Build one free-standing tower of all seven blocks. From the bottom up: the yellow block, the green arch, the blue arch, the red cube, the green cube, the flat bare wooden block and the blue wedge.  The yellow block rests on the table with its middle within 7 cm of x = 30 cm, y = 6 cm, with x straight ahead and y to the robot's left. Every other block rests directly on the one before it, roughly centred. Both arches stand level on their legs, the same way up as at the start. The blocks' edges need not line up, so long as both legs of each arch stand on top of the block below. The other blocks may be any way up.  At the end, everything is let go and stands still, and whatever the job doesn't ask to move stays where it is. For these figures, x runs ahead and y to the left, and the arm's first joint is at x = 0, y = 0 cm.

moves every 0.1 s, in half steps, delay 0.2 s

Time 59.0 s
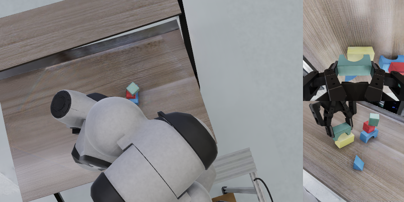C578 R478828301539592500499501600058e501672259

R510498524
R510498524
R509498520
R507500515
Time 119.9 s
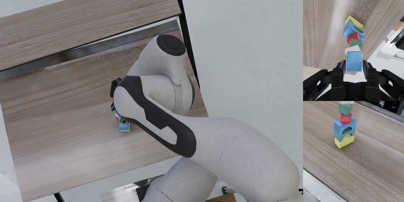C578 R477795303461587469561500421039e552681231

R508422504500500500533
R518406511501502502525
R526402517501506502516
R525420513501508502508
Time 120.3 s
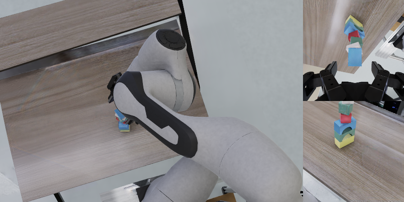C578 R477789304462587468563500423073e553682229

R519440507500506500500
R512464498499506498500
R506482494499506496500
R506492492499506496500
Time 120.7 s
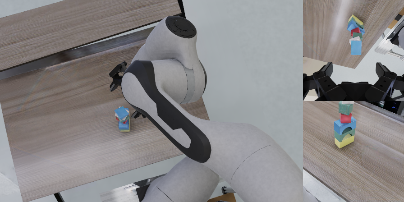C578 R480778307459586469563502422085e555684224

R506496492499506496500
R506496492499506496500
R506496492499506496500
R506496492
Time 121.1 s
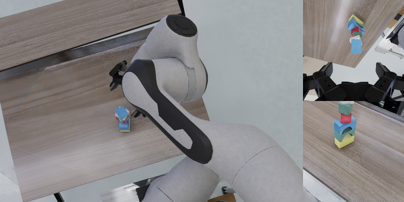C578 R480777307459586469563502422085e556685224

R504498494
R505500496
R503504497
R501504496
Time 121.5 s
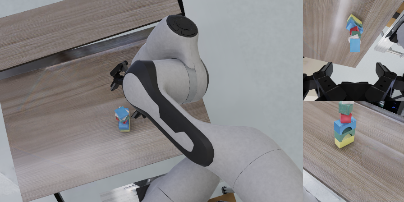C578 R481776307460586469561500421085e556686222

R499504498
hold
hold
hold
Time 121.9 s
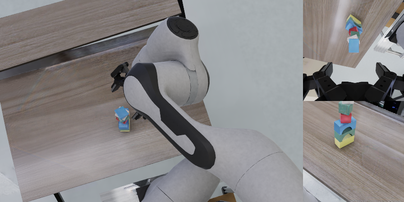C578 R481776306460586470561500421085e557686222

hold
hold
hold
hold
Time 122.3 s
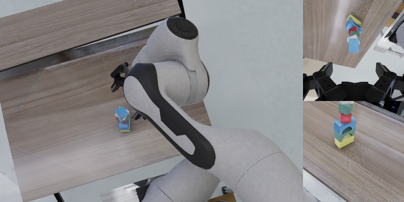C578 R481776306460586470561500421085e557686222

hold
hold
hold
hold
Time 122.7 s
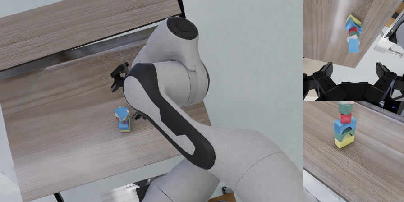C578 R481776306460586470561500421085e557686222

hold
hold
hold
hold
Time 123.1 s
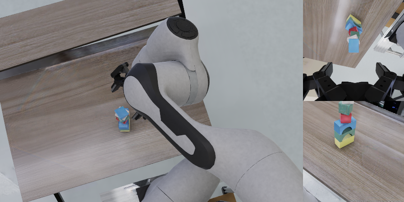C578 R481776306460586470561500421085e557686222

done
